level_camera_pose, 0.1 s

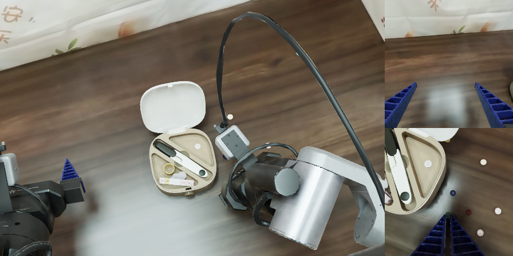R 83 869 232, -29 88 38, 79 0 62, 10. L -260 766 217, -13 57 81, 99 -2 17, 103. Camera 881, 0 94 35, 100 0 0
R521717308471588538579500562010 L435692304487557581599498517103

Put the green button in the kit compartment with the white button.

R521717308470588537579500562002
